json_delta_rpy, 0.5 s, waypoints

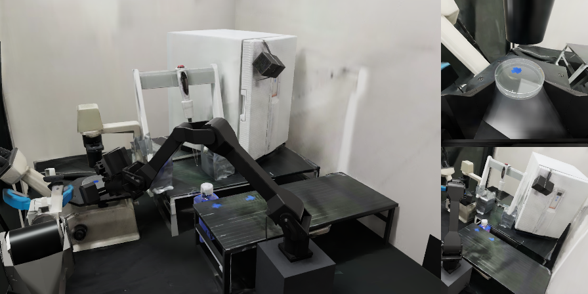R 458 422 39, 84 38 -39, 42 -91 3, 86. Camera -648 445 576, 87 -33 -36, -35 -94 0

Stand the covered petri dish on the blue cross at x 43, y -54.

{"arm": {"position": {"x": 3.3, "y": 1.3, "z": -10.4}, "rotation": {"roll": -0.1, "pitch": -0.1, "yaw": 0.0}}}
